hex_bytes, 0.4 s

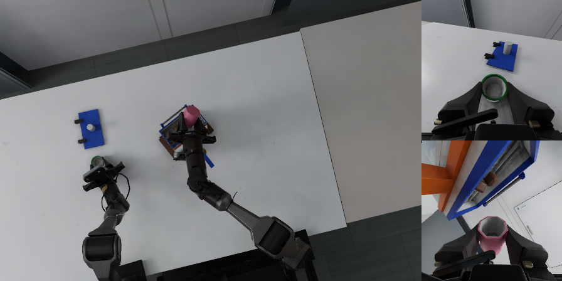R -77 1227 254, -17 27 95, -85 -53 0, 46. L -427 1474 134, -47 50 72, 84 1 54, 49. Camera 1499, 0 99 15, 100 0 0

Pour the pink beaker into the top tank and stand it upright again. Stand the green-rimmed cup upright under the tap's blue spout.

7FD7FE802800800800A5780080080080080080091E
